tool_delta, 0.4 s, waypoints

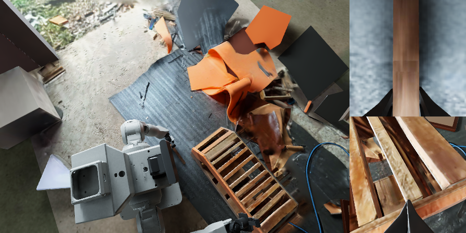R 517 1351 -218, 82 55 14, 17 0 -99, 0. L -37 1883 385, 26 90 -35, -81 0 -58, 28. Camera 1896, 0 94 35, 100 0 0

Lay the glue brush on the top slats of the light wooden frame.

L502502493499500500472
